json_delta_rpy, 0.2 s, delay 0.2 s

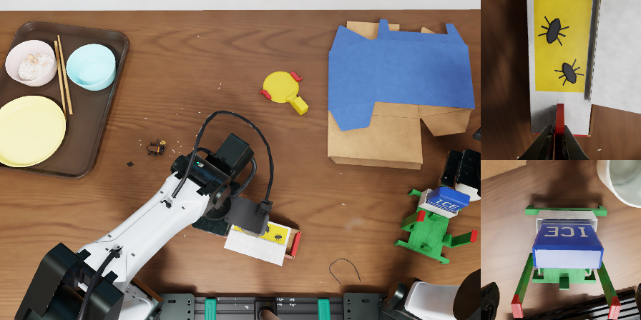R 220 -370 161, -2 1 -100, -38 -93 0, 88. L 185 89 89, -4 -13 -99, -96 29 0, 5. Camera 18 52 908, 33 1 -94, 0 -100 -1

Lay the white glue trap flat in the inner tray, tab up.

{"right": {"grip": 0.98}, "left": {"position": {"x": -0.3, "y": -0.1, "z": -8.2}, "grip": 0.00}}
